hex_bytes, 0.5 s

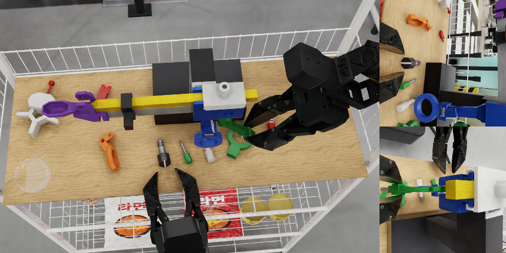R 105 689 317, -64 76 -3, -6 -2 100, 18. L -39 737 253, -20 34 92, 98 0 21, 29. Camera 774, 0 90 43, 100 0 0

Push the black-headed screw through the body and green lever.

800800800800800800FFF80480089D800800800AEF
